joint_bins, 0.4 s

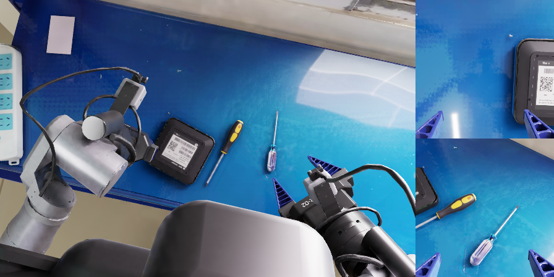R joints 24 -47 18 -136 -43 31 -110, 266 -127 113, 60 58 -55, 70 -72 -1, 77. L joints 1 20 -13 -138 14 103 78, 277 191 84, 34 -8 -94, -23 -97 0, 73. Camera 129 8 1139, 16 3 -99, 21 -98 0

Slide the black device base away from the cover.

109 99 149 131 98 114 105 163 76 162 105 162 175 147 84 155
